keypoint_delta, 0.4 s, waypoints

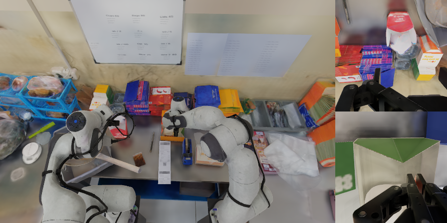R 51 1196 615, -2 98 -21, -6 -22 -97, 9. L -321 833 505, -1 86 51, -100 -3 3, 88. Camera 1230, 0 82 57, 100 1 0

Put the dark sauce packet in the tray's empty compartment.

R500499500499498492500502510
